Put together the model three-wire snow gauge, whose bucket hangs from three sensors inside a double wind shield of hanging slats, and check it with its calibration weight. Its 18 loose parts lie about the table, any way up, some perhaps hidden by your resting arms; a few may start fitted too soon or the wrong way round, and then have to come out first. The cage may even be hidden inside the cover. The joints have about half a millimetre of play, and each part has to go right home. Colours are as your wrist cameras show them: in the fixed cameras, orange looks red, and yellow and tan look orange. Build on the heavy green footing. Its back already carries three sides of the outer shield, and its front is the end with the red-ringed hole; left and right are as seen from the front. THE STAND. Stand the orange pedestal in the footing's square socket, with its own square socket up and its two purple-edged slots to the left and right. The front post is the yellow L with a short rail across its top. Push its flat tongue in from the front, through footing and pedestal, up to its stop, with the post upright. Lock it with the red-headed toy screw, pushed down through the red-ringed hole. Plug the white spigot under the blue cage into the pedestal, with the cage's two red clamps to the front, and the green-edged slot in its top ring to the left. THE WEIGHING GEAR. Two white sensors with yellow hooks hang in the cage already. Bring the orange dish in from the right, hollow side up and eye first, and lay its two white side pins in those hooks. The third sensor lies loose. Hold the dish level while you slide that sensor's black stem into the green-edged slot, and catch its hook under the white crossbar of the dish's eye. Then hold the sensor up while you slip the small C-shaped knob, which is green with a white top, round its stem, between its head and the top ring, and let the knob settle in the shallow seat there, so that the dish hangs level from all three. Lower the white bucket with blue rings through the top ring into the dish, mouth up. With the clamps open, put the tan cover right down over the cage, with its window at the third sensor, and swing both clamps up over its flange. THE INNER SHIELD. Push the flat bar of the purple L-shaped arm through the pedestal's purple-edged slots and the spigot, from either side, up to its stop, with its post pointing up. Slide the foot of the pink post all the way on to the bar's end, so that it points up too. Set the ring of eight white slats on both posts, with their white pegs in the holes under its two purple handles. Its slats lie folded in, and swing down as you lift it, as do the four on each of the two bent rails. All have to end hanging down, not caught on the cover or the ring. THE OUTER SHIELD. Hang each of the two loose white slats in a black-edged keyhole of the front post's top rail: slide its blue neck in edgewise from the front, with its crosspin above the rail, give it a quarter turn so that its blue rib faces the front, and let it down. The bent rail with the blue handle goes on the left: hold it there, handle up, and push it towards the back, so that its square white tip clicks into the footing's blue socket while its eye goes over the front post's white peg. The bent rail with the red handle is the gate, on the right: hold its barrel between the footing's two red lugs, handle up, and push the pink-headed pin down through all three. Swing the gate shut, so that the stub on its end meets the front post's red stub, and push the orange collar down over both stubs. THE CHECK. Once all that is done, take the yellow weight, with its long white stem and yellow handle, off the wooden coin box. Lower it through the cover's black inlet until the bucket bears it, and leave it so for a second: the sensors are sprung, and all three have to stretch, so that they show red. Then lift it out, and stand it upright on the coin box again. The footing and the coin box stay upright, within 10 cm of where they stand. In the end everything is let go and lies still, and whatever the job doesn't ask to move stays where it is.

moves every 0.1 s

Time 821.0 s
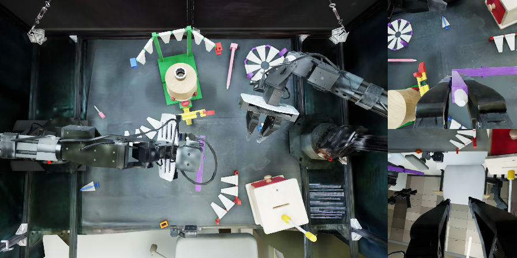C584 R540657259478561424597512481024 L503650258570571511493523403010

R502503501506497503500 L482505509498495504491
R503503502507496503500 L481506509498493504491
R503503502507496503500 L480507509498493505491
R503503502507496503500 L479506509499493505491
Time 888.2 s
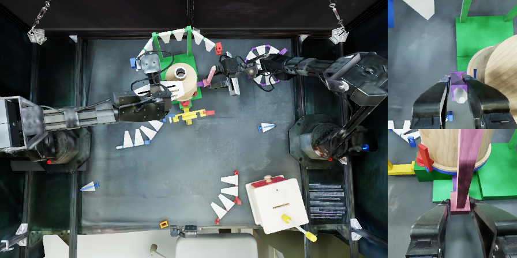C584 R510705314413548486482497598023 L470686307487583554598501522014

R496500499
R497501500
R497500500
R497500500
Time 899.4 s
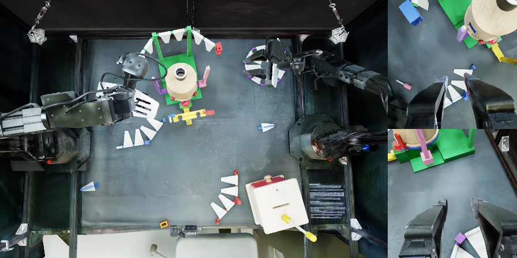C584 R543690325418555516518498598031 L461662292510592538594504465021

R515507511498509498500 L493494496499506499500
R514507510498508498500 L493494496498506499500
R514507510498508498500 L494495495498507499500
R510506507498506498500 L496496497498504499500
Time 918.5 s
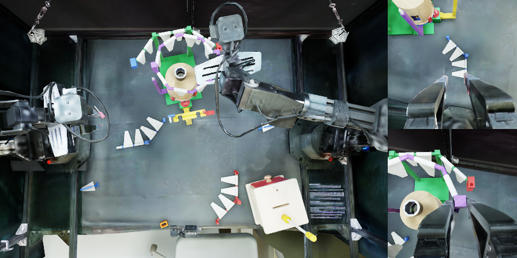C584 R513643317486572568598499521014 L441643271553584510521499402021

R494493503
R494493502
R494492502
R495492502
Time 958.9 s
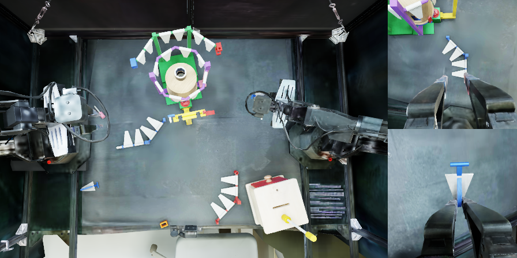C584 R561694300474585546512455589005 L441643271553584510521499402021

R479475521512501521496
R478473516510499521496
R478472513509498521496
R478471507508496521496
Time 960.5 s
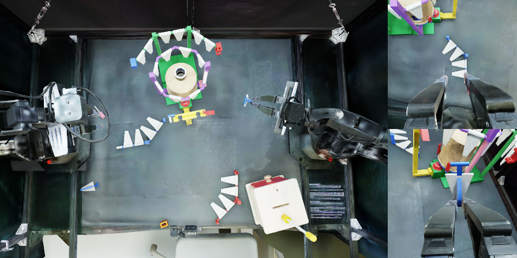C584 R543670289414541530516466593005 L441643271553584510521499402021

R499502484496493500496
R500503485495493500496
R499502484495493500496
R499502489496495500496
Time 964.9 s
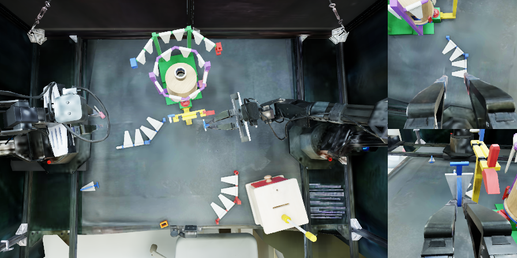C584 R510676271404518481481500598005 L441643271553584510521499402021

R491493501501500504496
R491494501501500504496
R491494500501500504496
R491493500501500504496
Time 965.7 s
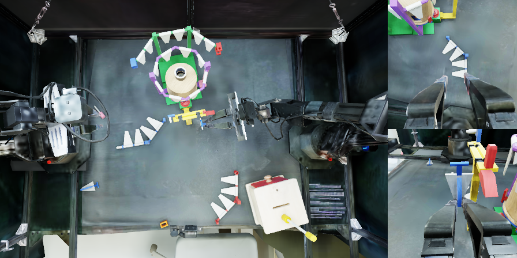C584 R508677272403516482481500598005 L441643271553584510521499402021

R495492499501500503496
R495492500501500503496
R496492499
R497494499
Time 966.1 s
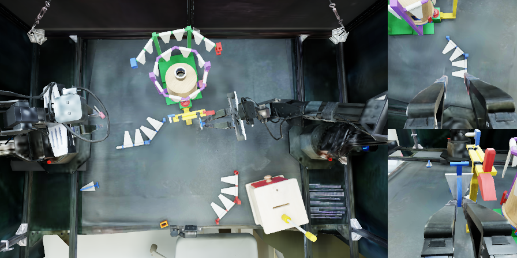C584 R507676272403514482482500598005 L441643271553584510521499402021

R498496499
R499497499
R499498500
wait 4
R500500501
R500499503500499499496
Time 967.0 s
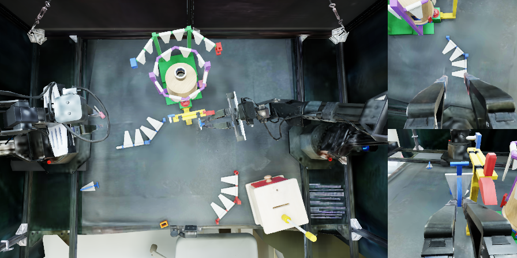C584 R507675271403514481481499598005 L441643271553584510521499402021

R500500504
R500500507
R500501509500500498496
R500500509
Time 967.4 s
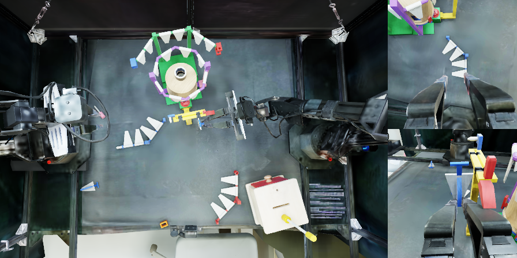C584 R506675272403515479479498598005 L441643271553584510521499402021

R500502508
R500501508500501498496
R500501509
R501502510500500498496
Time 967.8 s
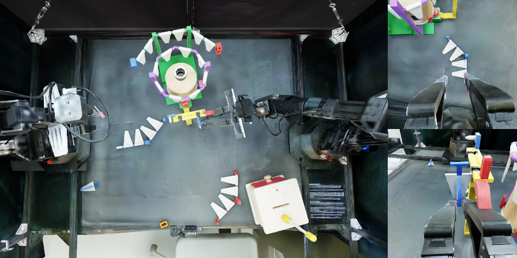C584 R506675273404516478478498598005 L441643271553584510521499402021

R501501510
R501501509
R500502506
R500502505
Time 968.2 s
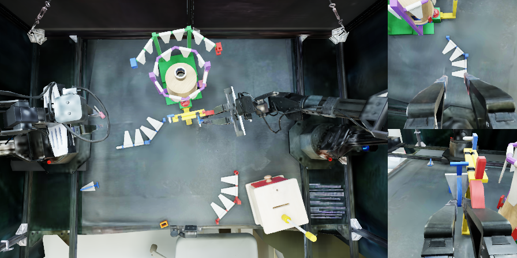C584 R506674274404516478477497597005 L441643271553584510521499402021

R501502505
R501503505
R501503505
R500502504
R500501502
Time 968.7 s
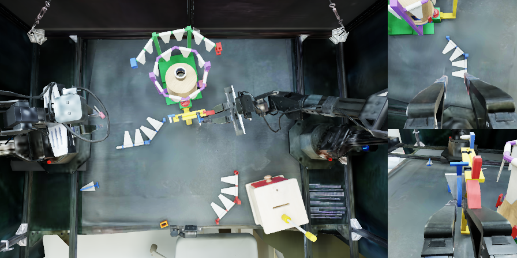C584 R506675275404517478478498598005 L441643271553584510521499402021

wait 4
R500500501
R499500503500501501496
R499500504
R499500504500501502496
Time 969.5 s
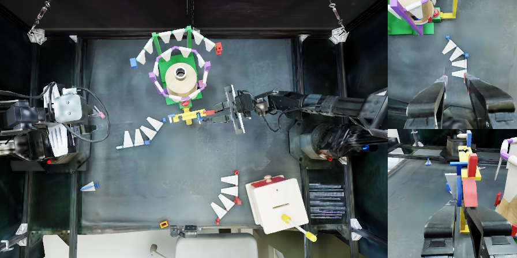C584 R506675276404517479479499598005 L441643271553584510521499402021

R498499505
R498498505500501502496
R498498505500501503496
R498498505
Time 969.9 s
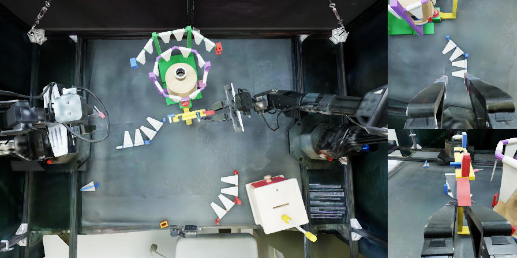C584 R505675278403514480480499598005 L441643271553584510521499402021

R499499504
R499499503
hold
hold
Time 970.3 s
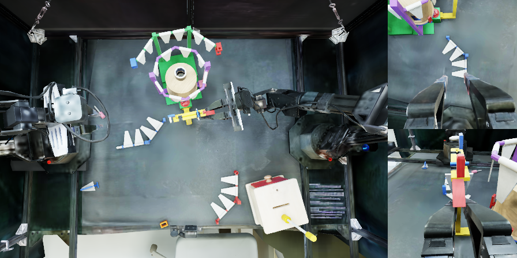C584 R505675279403514481480499598005 L441643271553584510521499402021

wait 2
R500499499501506501496
R500499498500513501496
R501500495499517501496
R503500496498518501496
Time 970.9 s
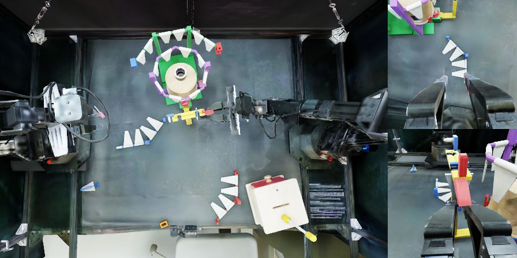C584 R504675279401512496495497600005 L441643271553584510521499402021

R503500496498518500496
R503500496498518500496
R503500496498518500496
R504501496498518500496
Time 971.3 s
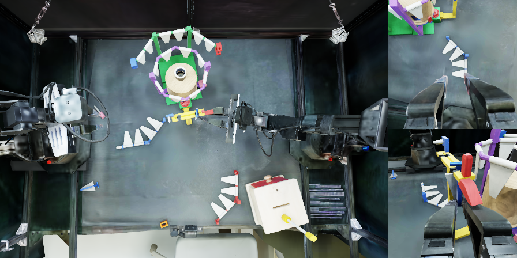C584 R504675279402511517517497598005 L441643271553584510521499402021

R504501496498519500496
R504501497498519500496
R503500497497518500496
R501500496498518500496
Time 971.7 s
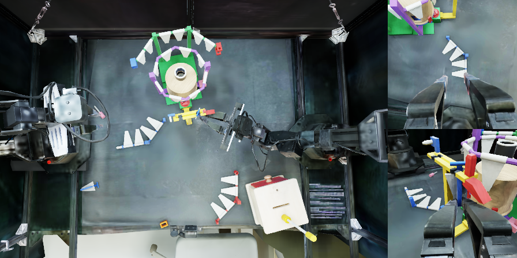C584 R504675279409512539539497592005 L441643271553584510521499402021

R500500497498518501496
R499501496498518501496
R499500497499518501496
R499500496499517501496
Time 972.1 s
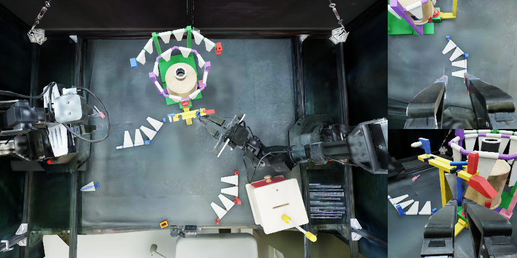C584 R504675278420511559559498581005 L441643271553584510521499402021

R500500496499517500496
R500500496499517500496
R499500497499517501496
R499500497500517501496
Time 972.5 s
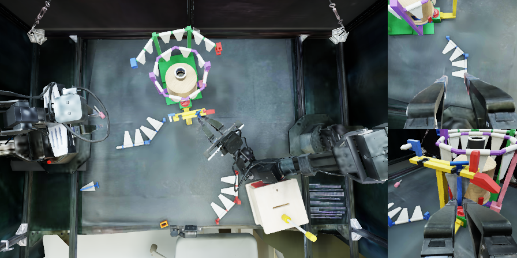C584 R504675278435512575575499566005 L441643271553584510521499402021

R499499496500517501496
R499499496500518501496
R498499497500517501496
R498499496500517501496
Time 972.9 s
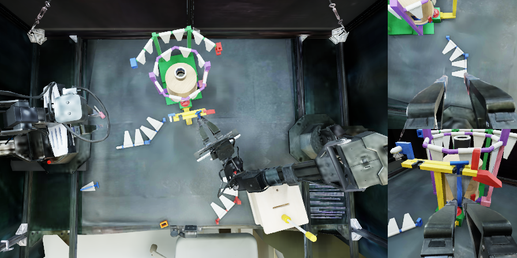C584 R503675278454511588588499547005 L441643271553584510521499402021

R498498496499517501496
R499498497500517501496
R498498497500517501496
R498497497500517501496
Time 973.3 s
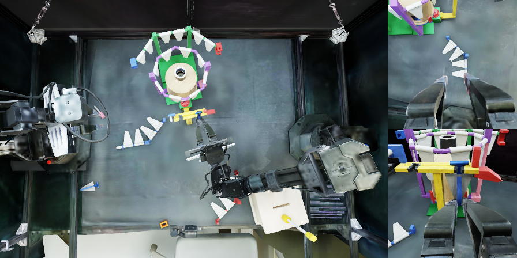C584 R503676278474511596597499526005 L441643271553584510521499402021

R498497498500510501496
R498496499500504501496
R498495499
R498495500
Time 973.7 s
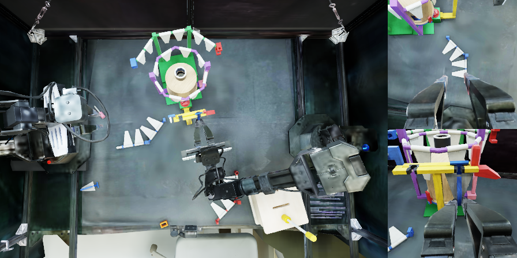C584 R503676277481512598598499519005 L441643271553584510521499402021

R498495500
R498495500
R499496500
R499496500
R499496500
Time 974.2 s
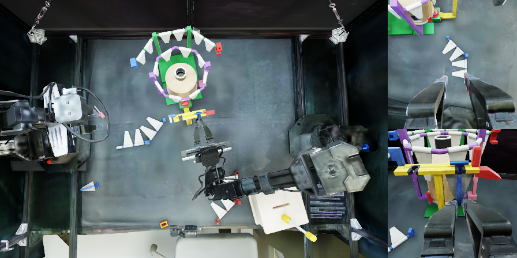C584 R503676277481511598598499520005 L441643271553584510521499402021

R499497500
R500497500
R500497500
R500498500
hold
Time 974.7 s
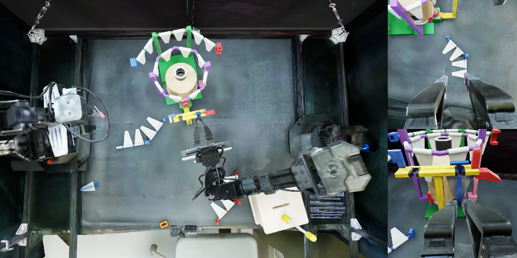C584 R503675277481511597598499520005 L441643271553584510521499402021

hold
hold
R500499500499500500496
R500500500497501500496
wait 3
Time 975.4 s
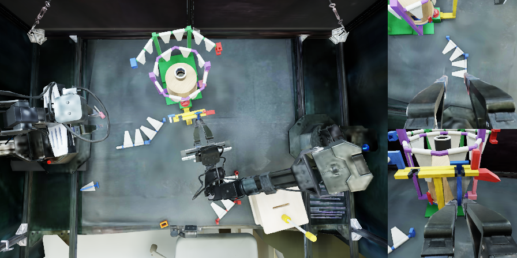C584 R503675277481513597598500519005 L441643271553584510521499402021

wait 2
R500501500
R500503499498501500496
R500503499
R500504499
R500505499498501499496
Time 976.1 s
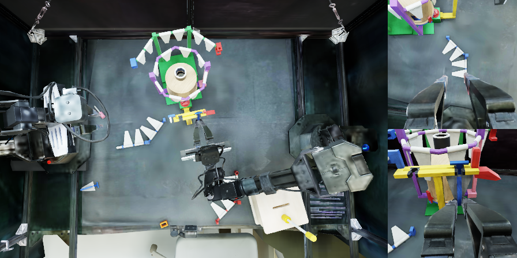C584 R503675277482515597598500518005 L441643271553584510521499402021

R500506499
R500505499
R500504500
R500504500
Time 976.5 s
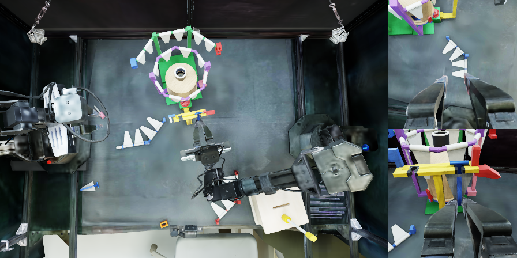C584 R503676277483517597599500517005 L441643271553584510521499402021

R500504500
R500504500
R500504500
R500503500
R500503500
R500502500
R500500500
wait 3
R500500500500500500516
R500500500500500500516
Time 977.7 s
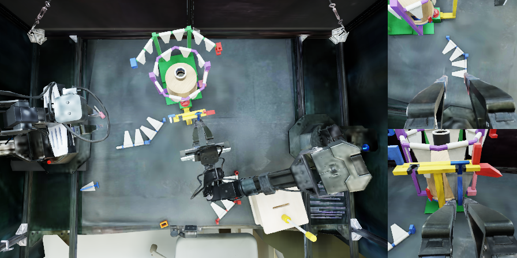C584 R503676277483517597598500517013 L441643271553584510521499402021

R500499500500500500511
hold
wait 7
R499498496 L501505497499501502500
R499497492500499501500 L503509492498502503500
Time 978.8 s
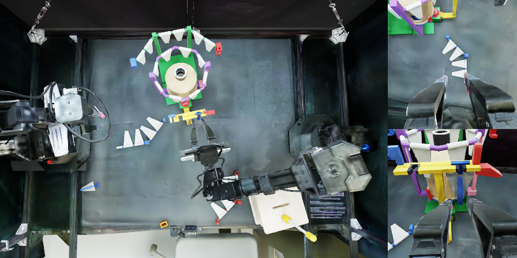C584 R503676277483517597599500517019 L441643271552585510521499402021

R499497489 L503513489496502505500
R499497486499498501500 L503516487496502505500
R499497483499497501500 L503517487496502506500
R499496483499497502500 L503516486496502506500
